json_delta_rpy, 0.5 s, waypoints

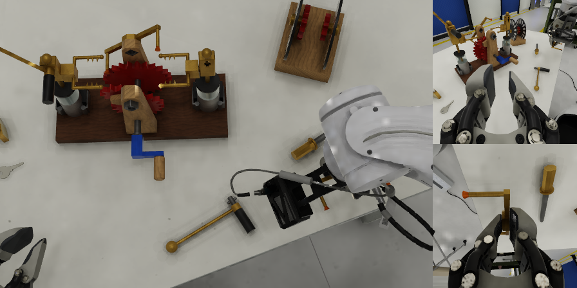R 379 -198 65, 7 -12 -99, 99 9 6, 10. L 389 231 169, 58 -82 3, -82 -58 0, 20. Camera 204 50 925, 30 -9 -95, -29 -96 0

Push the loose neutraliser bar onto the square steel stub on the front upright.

{"right": {"position": {"x": -4.0, "y": 7.5, "z": 10.0}, "rotation": {"roll": 2.1, "pitch": 12.1, "yaw": -17.4}, "grip": 0.00}, "left": {"position": {"x": -0.3, "y": 0.4, "z": 0.5}, "rotation": {"roll": -0.2, "pitch": -0.3, "yaw": 0.0}, "grip": 0.15}}
